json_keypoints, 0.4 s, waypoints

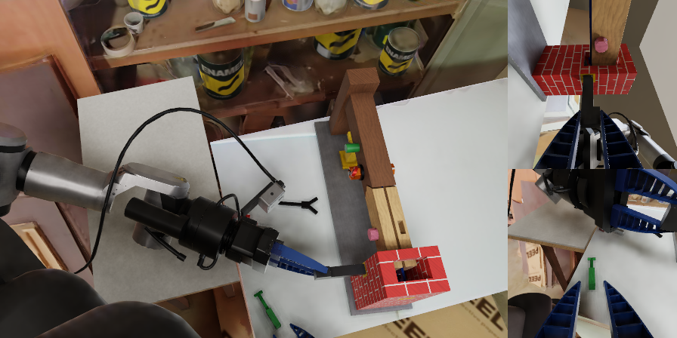R 205 -45 40, 23 88 -41, 97 -26 -1, 29. L 305 -12 108, 37 -93 -1, 2 0 100, 25. Camera 152 -21 775, 29 28 -91, 69 -72 0
{"right": {"points": [177.3, -151.4, 89.0, 181.1, -39.1, 40.4, 228.6, -51.7, 39.7]}, "left": {"points": [260.8, 99.2, 109.0, 305.6, -12.3, 130.8, 304.8, -12.3, 86.0]}}

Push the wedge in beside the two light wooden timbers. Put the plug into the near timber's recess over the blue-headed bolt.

{"right": {"points": [177.3, -151.8, 88.6, 180.6, -39.1, 40.4, 229.2, -52.1, 39.6]}, "left": {"points": [266.9, 94.0, 109.0, 311.6, -17.4, 118.4, 311.3, -17.4, 98.4]}}
